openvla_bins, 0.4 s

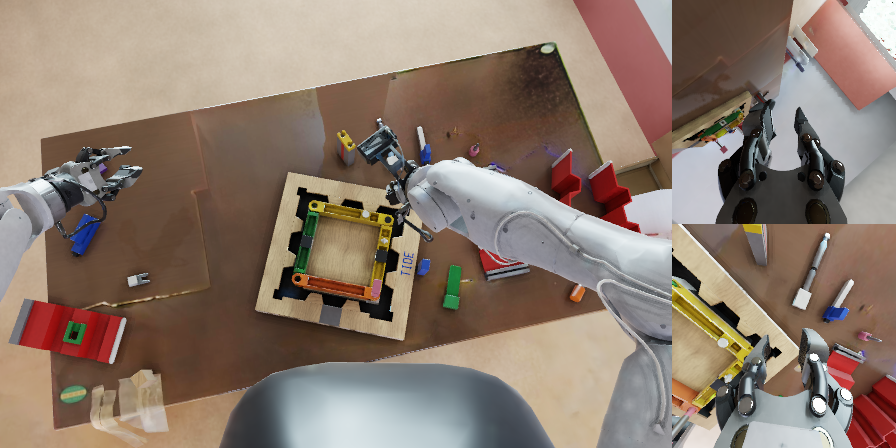R 128 -83 981, -17 -16 97, 79 -61 4, 41. L -381 -119 903, 55 -50 67, -26 -87 -43, 26. Camera 1005, 0 -28 -96

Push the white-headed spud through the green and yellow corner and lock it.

132 112 143 126 122 185 89 128 128 128 128 128 128 55
